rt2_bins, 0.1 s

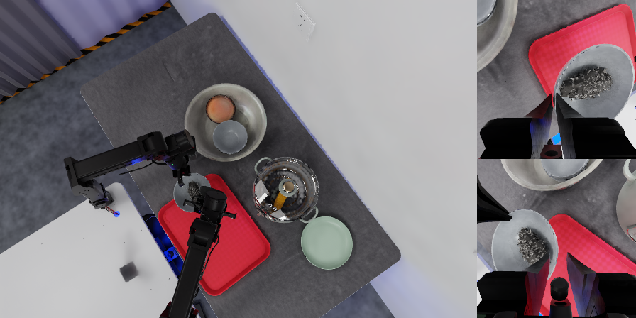R 361 31 211, 20 42 -89, 62 -75 -21, 22. L 347 161 183, 8 -40 -91, -37 -86 34, 4. Camera 394 -107 1300, 11 18 -98, 82 -57 -1

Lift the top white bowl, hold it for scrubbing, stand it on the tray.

0 129 131 124 128 128 128 191 128 128 128 128 128 128 255
